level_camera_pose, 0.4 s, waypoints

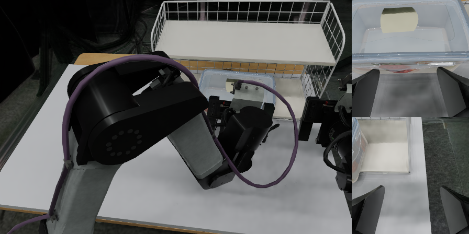R 310 490 388, 15 33 93, 99 -1 -15, 87. L 120 511 436, 19 19 96, 98 4 -20, 86. Camera 563, -5 76 65, 100 6 0
R578622347515533593599499485087 L530628359519519596598504480086

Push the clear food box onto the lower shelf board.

R577618349514527595599500486087 L532625370516515598599501484087
